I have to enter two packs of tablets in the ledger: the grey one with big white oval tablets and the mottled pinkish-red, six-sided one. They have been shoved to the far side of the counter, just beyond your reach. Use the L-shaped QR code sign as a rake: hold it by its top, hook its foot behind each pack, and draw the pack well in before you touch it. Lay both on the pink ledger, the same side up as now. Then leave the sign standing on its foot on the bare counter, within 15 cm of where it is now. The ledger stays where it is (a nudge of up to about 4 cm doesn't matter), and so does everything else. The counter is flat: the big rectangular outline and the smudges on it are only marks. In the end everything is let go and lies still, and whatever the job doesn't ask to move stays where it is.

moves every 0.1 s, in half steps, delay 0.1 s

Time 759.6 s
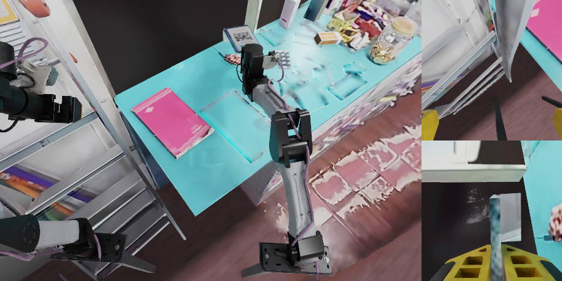C559 R540666453508516598504599483006 L405633348503589546600497498094

R492490511500496500495
R488500520495494497495
R487520524487494495495
R488556520481494494495
R491588513477496493495
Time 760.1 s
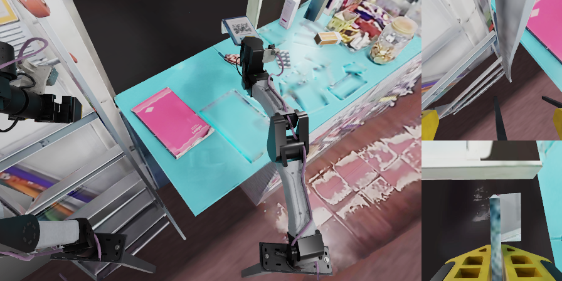C559 R539660457506511599503599488006 L405633348503589546600497498094

R495610505477496493495
R496612501481496494495
R496598497487498495495
R499588496491498496495
R498580498495498497495
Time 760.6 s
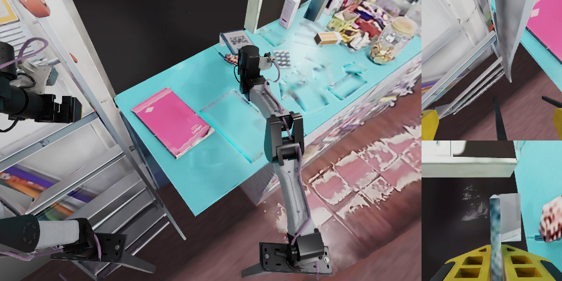C559 R538674458505520598505598480006 L405633348503589546600497498094

R500576498
R501566496
R501558494
R503540484495500497495
R507530477491500496495
